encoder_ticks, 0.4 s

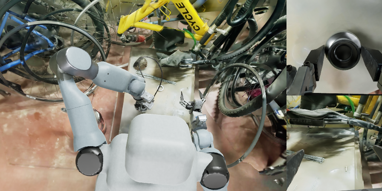R joints -101 71 31 128 16 -11 2, 422 -210 391, 96 15 -25, 16 -99 -1, 101. L joints 130 70 -66 -112 -53 21 28, 326 51 303, -8 -15 -99, -87 50 -1, 52. Camera -25 38 1526, 33 2 -94, 8 -100 1
896,2856,2397,3500,2227,1925,2065,101,3523,2842,1303,775,1448,2282,2362,52

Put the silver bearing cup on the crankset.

855,2850,2427,3516,2243,1939,2057,101,3513,2824,1315,767,1456,2276,2365,40
